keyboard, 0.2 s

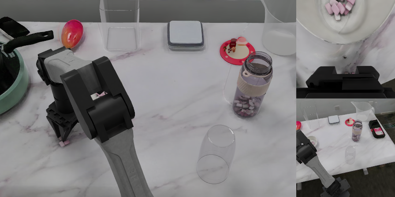R -233 929 601, 1 100 -2, 78 -2 -63, 17. Camera 941, 0 79 62, 100 0 0

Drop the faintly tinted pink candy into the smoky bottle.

> a1 r1 w1 x17
